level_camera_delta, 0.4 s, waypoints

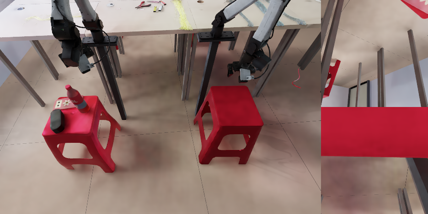R 451 715 822, -2 97 22, -100 -1 -3, 98. L -435 537 749, -36 84 41, -74 1 -67, 98. Camera 550, -2 78 63, 100 2 0

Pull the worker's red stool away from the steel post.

R431552537487450504500 L584570501501540461500
